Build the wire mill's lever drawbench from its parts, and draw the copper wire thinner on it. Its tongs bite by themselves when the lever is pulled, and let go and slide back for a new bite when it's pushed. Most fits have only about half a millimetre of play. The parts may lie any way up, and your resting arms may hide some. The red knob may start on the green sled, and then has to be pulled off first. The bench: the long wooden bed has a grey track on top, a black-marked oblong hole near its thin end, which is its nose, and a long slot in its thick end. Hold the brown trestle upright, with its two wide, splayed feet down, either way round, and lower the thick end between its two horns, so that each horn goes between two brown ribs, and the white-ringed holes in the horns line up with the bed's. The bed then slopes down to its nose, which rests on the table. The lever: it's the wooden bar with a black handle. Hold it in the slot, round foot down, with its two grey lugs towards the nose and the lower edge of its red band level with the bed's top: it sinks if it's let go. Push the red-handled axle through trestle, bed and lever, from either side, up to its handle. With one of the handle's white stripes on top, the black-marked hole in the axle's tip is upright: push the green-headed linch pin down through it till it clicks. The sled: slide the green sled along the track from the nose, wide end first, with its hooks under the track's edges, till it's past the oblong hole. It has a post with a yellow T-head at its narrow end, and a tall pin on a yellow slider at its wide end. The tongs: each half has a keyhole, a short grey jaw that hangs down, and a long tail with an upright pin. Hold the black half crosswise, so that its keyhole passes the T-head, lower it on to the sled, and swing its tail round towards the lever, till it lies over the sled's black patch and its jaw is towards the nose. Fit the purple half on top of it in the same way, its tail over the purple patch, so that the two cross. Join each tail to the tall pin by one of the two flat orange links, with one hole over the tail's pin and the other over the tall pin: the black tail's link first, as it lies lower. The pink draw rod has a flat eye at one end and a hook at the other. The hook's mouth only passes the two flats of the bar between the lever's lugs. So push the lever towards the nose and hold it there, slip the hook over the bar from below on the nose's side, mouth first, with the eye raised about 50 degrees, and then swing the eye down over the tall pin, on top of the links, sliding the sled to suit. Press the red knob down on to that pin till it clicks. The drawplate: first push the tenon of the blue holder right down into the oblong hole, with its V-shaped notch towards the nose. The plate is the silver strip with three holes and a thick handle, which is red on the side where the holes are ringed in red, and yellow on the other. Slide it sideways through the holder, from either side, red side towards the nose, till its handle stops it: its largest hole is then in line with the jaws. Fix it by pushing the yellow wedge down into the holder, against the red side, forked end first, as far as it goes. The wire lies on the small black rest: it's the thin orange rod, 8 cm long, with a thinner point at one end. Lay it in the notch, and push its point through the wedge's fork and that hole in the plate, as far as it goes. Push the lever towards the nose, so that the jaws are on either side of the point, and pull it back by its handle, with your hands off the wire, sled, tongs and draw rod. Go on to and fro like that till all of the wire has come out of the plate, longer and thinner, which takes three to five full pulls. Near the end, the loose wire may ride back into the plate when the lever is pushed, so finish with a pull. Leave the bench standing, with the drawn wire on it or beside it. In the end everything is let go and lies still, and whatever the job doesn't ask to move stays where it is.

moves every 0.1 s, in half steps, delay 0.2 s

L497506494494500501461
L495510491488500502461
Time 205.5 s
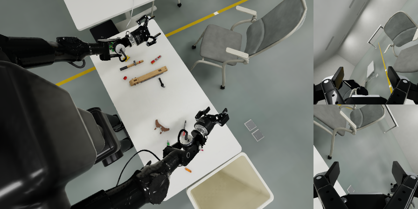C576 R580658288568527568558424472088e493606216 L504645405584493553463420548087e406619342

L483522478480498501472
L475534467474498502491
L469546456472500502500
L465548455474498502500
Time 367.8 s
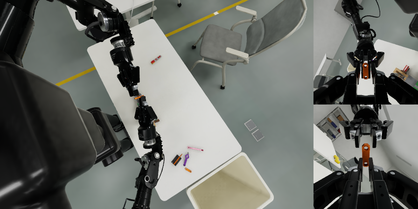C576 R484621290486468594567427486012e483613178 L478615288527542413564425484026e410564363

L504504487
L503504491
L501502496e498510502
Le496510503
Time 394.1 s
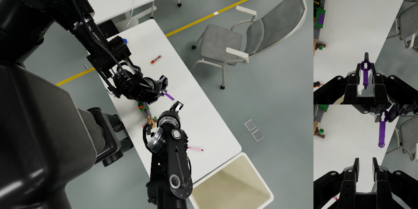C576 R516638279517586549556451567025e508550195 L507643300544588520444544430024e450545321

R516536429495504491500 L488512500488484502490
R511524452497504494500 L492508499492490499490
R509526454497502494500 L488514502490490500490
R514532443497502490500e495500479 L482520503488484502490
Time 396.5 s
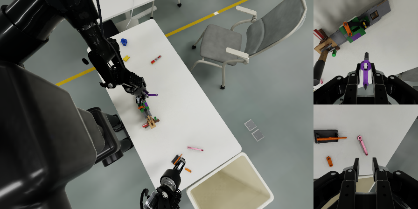C576 R532674220548580537541442571025e503565172 L485667304532595504498505400024e449554331

R511546438493502493500 L468540505489480506490
R511546438493502491500 L468542505487476506490
R511546440495502491500 L468544505485474506490
R507536450495502493500 L476536504489482506490
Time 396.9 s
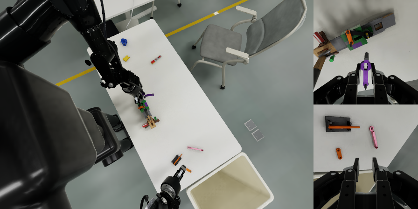C576 R535681210553577534538442572025e503571172 L480673305529596501511498401024e449558333

R505534455495502493500 L478534503491482505490e499528508
R508532456495502491500e481538483 L482534501490480503490
R503528463493502493500e481530481 L486528500492486503490
R500524462493504495500 L488524500493488505490
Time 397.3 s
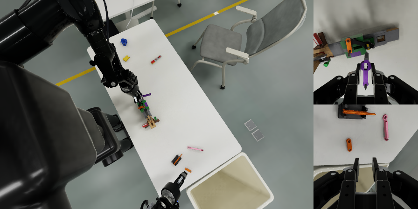C576 R538688201559574532535441573025e501579171 L476680306526596498525491404024e448564336

R503520467495504493500 L490522501493486505490
R504518475495502493500 L490522500492486503490
R500512486 L494512499496492501490
R500508488e483512482 L496510499496494503490
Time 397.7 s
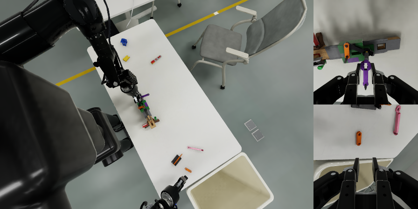C576 R539692194564572528533442575025e498584169 L474685306524597496534487407024e448568338

R502508486499502496500e481512479 L498512498496492503490
R502510471495504497500 L498514498496492503490
R499510480 L496510499496494503490
R500508490498500498500 L496510499494494503490
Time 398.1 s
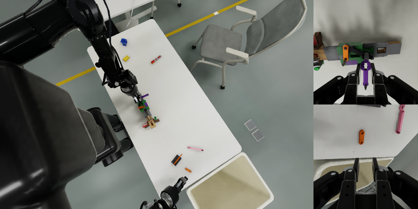C576 R539693192565571527532442575025e496587167 L473687306523597495539486409024e447571339

R500508490e486512488 L496512499494492503490
R501504494e483508484 L498512498496492501490
R498502488 L497508496498494500490
R499502490 L500504498
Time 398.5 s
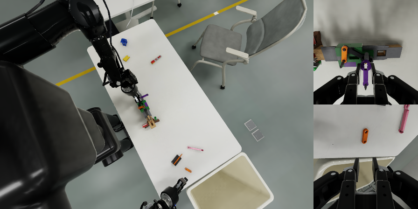C576 R540695191566570526531442576025e494588166 L473689306522597493543484411024e446573340

R499500494
R501500496
R501500496
hold
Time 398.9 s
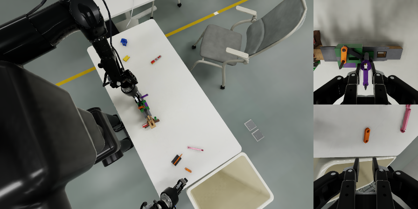C576 R539695190566570526531443576025e494589165 L472689306522597493544484412024e446574340

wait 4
L498500500500502500490
hold
L498504500500504502490
L498506498
L500508498
L500508500
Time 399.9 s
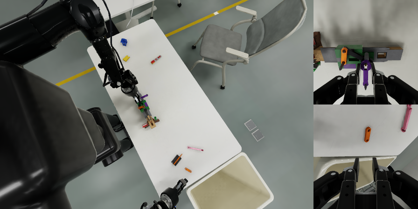C576 R540695190566570525532443576025e494588165 L472690305521597493543484411024e446574340

L502506502
L502506500
L500506500
L498506500
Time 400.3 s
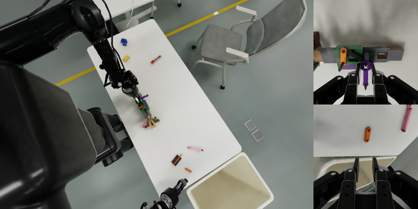C576 R540695190566570525532443576025e494588165 L473691305521597493543484411024e447575339

L498506500
L500506498
L500506498
L500506500e495510507
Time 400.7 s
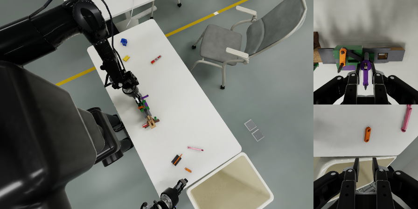C576 R540695190566570525532443576025e494588165 L473692305521598493543484411024e447576339

L498506500e493510507
L498506500
L500506500
L500506500
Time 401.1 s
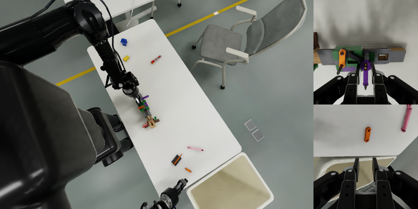C576 R540695190566570525532443576025e494588165 L473693305521598493543484411024e446578339

L500504498
hold
L500502498
L500504498
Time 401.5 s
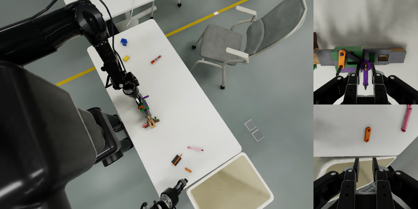C576 R540695190566570525532443576025e494588165 L473694305521598493543484411024e446578339

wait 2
L500502500
L500504500
L500500500
hold
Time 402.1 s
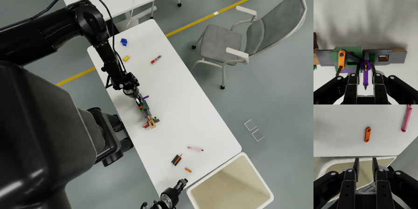C576 R540695190566570525532443576025e494588165 L473694305521598493543484411024e446579339

L500498500
L498496500
hold
hold
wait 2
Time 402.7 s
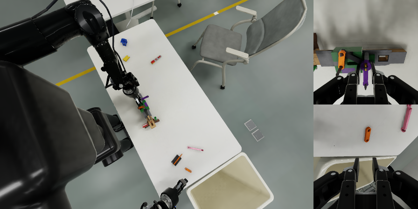C576 R540695190566570525532443576025e494588165 L473694305521598492543484411024e446579339

L500500502502510498490
L498500500502520498490
L498500500502526498490
L500500500503530495490
L502500500503532495490
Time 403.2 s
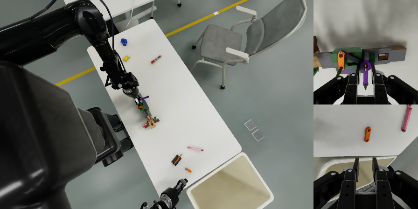C576 R540695190566570525532443576025e494588165 L473694305521597491534484407024e447578339

L504498499503532495490e495500507
L504498501503532493490e492502511
L502500502501530494490
L498500502501530496490
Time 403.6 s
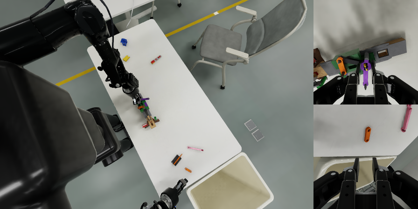C576 R540695190566570525532443576025e494588165 L473694305522597489511486402024e447577338

L504498501503530495490
L504498501503532493490
L506498499503532493490e493502509
L506498499503532493490e492504511
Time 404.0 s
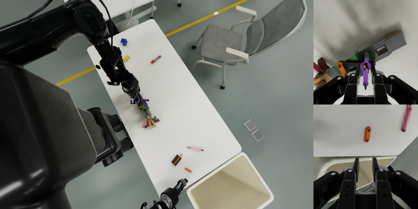C576 R540695190566570525532443576025e494588165 L472694305523596485488487402024e447576339

L504500501501530494490
L500500502501530496490
L504498501503530495490
L506498501501524496490
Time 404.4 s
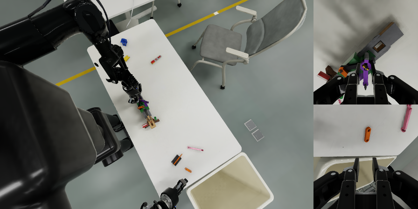C576 R540695190566570525532443576025e494588165 L472694305522596481467489406024e446576339

L506498499501518496490e492504511
L504498499501512496490e488508516
L500500500500506498490
hold
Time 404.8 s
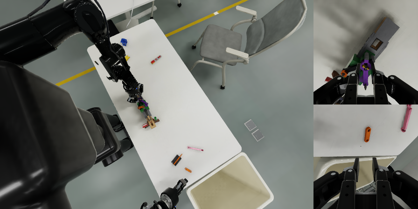C576 R540695190566570525532443576025e494588165 L472694305521595478449492414024e447576339

hold
hold
hold
R500502502496500503500 L500500502500500500514
R501504504493502509500 L500500502500500500512
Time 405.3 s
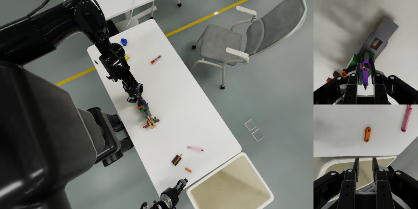C576 R540695190566570525532443576025e494588165 L472694305521595478447492415024e446576340

R504502512490500516500 L500500502500500500509
R509504517487500522500
R514506526483500525500 L497484505e486490516
R517506534482500527500 L493466507e482476525
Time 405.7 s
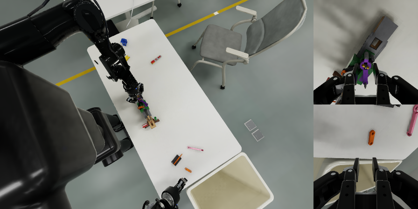C576 R539697190559578520537451579025e496586167 L472694305521595478447492415034e445576341

R518510542484498529500 L493460509492488501500
R522512541484498529500 L497460509486480500500
R519514535485498524500 L499454506482474503500
R517514534487498522500 L501446504478470503500
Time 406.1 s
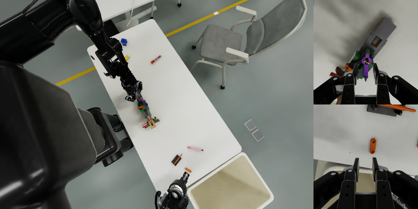C576 R541699194541591509546471584025e502582174 L471688306522594475451489414034e442572345

R510516525487498522500 L503442504478470503500
R511516523489498518500 L503440504476470504500
R509516517490498516500 L504436501477470506500
R506514515492498513500 L505434503477470508500
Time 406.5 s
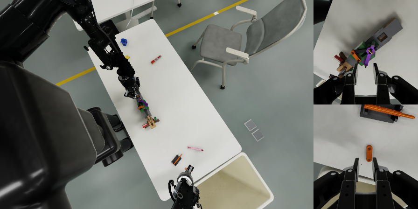C576 R543703199525597500550487586025e505584183 L471677306525590466470473408034e434566352

R504510512494498511500 L508430499477472508500
R499510508495500509500 L508430499477472508500
R499508506497500507500 L508428497475474508500
R499506504 L508428497475474508500
